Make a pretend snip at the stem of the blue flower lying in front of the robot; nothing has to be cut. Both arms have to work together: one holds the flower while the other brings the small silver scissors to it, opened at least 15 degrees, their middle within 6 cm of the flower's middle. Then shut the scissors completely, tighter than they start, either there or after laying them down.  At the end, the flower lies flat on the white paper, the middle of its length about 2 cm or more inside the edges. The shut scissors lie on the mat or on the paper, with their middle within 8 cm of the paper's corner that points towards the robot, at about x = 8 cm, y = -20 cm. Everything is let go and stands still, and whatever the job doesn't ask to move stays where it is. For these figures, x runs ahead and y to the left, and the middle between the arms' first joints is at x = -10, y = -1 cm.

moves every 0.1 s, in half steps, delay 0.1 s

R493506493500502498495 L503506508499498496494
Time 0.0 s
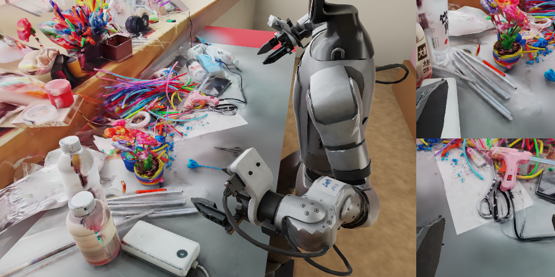C538 R542590467419558490493507600080e604583447 L501591333423524560560493580080e569600331

R486512484501504496495 L504512517499496492494
R481516477501504494500 L505516523497496490500
R481518475501504494500 L507518523497494490500e526490504
R488514482 L506514515497496492500e526488500
R488514482501502496490e497500504 L505512519499498492491
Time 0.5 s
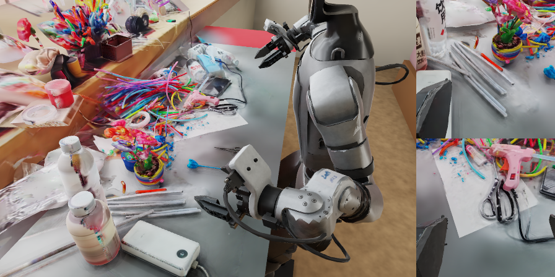C538 R539593464421561493496506600076e601585448 L502594336422529556556490582075e571599332

R485516480501502494490e491500507 L503512523499498494491
R480516473501502494495 L506516525499496490495
R480518473501502494500 L508518525497496490500
R482520473501502492500 L507518523498494488500
R480520469501502492500 L507520521498494488500
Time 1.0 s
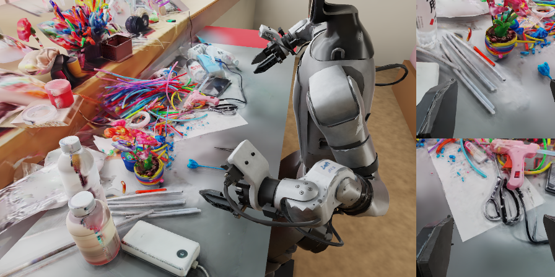C538 R536596461423563497501505600067e599586449 L503597341423533554553487584066e574599334

R478516469501502492500e497482518 L507520521498494488500e523486497
R482510467495498495500 L508518517497496490500e530476488
R484512469494498497490 L507514523499498492490
R482514473498502498490 L504510527499498494490
R480516471499502496495e510474512 L504510531501498494495
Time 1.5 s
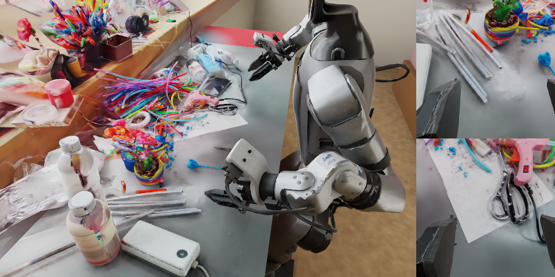C538 R533600456427568501503502600060e598584452 L505601344424542549547485587059e579594332

R480514469499502496500e514466516 L503508533503498494500
R478514471498504498500 L502508531503496494500
R474512468496504499500 L504510531503496492500
R478514469498502498500e487480520 L504510531503496492500
R484512473498502498500e491478519 L505508525503496494500
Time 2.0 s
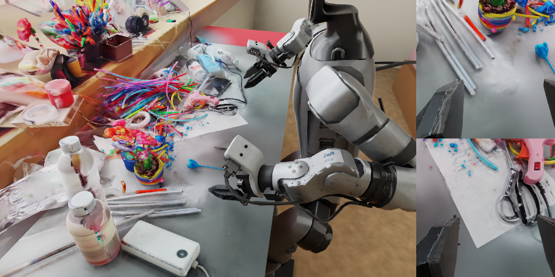C538 R529604451430571504507500600058e598579455 L506605349426549546544484588056e584581322

R486512474498502498490 L503508523503494494491
R484514471496504497490 L503508523503492494491
R486516468497502495494 L505510525501494492495
R489518466497502493500 L505510525503492492500
R491518466499502494500e471494518 L505510525503490492500
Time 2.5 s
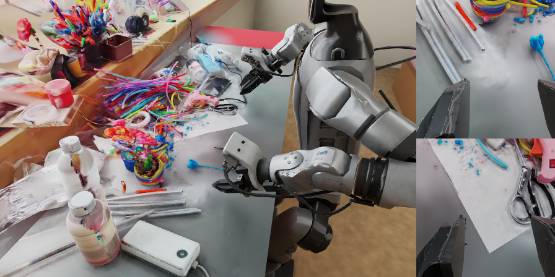C538 R526608446432573507510500600048e594578458 L507608354428554543541482590048e578569313

R491520466499504494500e469496516 L505512523503490490500
R491520466499504494500 L505512521503490490500
R490514472 L504510515503490492500
R494516473497502495491 L505510519501492492490
R496518471497502493491 L505510519501492492490
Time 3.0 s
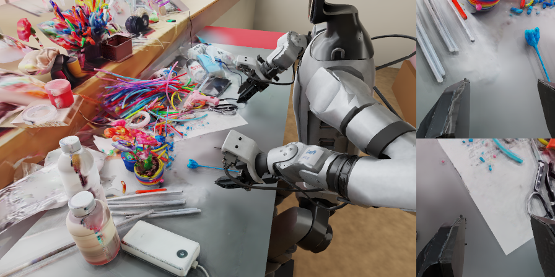C538 R524611441436576509512499599046e587579461 L508612359430560540535480591045e563562307

R496518469497502493495 L507512521501492490495
R499520467497500492500e470512500 L507516519501488490500
R499520467497502493500e470510500 L511520520502490488500
R497518467497502493500 L518524517500490484500
R496518469497502493500 L522526517499492482500e462528511
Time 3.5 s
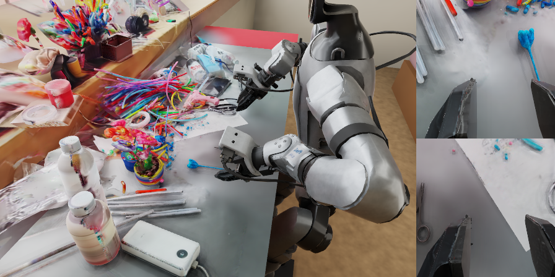C538 R523616434441580508514500599039e581583460 L508614365431562537530478593038e547564307

R495514475 L520522515496494483500
R497514475501500496490 L522524513496494483490
R497512475500502498490 L524526514495494481490
R496512471501502496495e473512494 L519520521496496483495
R496514471501502496500e473508494 L517520521496496485500
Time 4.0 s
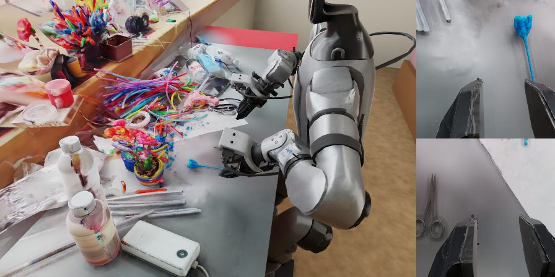C538 R523620429445583508516501599030e577588457 L509618369435568534524476594029e540571310

R498516469499500496500 L517520521496496485500
R500518470499502496500 L513518520496496487500
R496514471498500498500 L507516519495496491500
R495508475500500498500 L506512517497498493500
R495508477500500498491 L506512517497498493491
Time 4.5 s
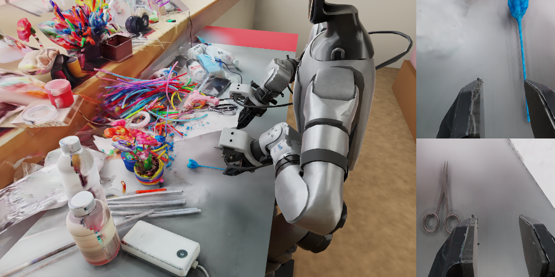C538 R524624423450586508517501598030e572592454 L512622374441575530517476595029e538581314

R496510473500500498491e475508490 L505512519499496492491
R496512473500500498495e470500498 L505512521499496492495
R496510473498502498500 L503512519499496494500
R497510475 L502510516499498496500
R499510476498502498500 L502508514499498496500
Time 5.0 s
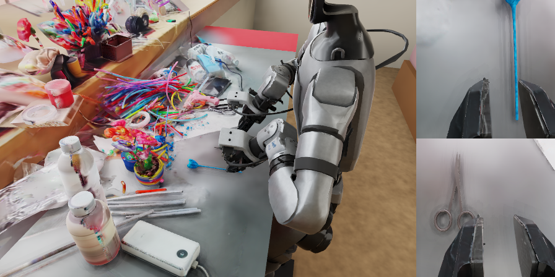C538 R524628418454588509519500598022e567592452 L513625378445579527512475596020e537588318

R499508478 L502506514499498496500
R499504480498500500500 L502506514499498496500
R501506480 L500504512
R495502481498500500500 L500504512500500498500
R494500483 L500502512500500498500
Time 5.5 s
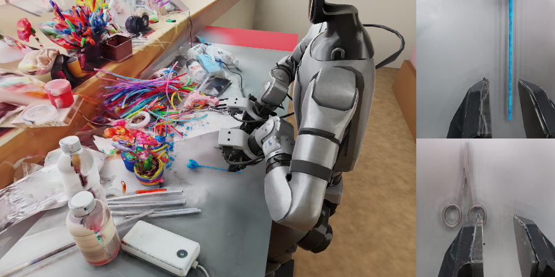C538 R524630415456589510520499598022e561591453 L514627381448582525509476597020e536592322

R496498487e486496498 L499500510
R502502488e499504494 L499498510
R498500488e497504493 L499498510502498500500
R496498485496498501500 L499498510
R496498483 L499500510502498500500
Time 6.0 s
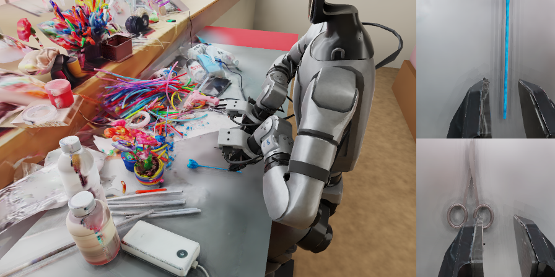C538 R524632413457590510521499598022e558590452 L515628382450583524508477597020e536593324

R494498483 L497500510502500500500
R494498485498498502500 L496498512502500498500
R494498487e479494495 L498498512
R492496485498498502500e475492494 L498498512502498498500
R496498483 L499498510
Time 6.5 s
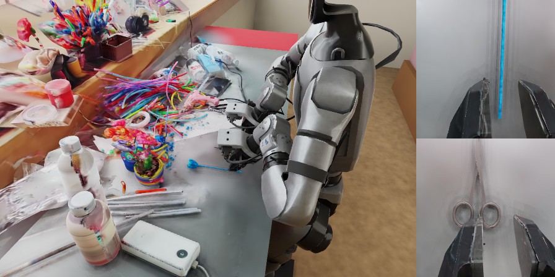C538 R524633412458590510521499598022e556590451 L515629383452584523506477597020e535595326

R498500484496500497500 L497498510
R496498485 L496498512500498500500
R496496487 L497496510
R495494489 L497496508
R495494491 L497496504
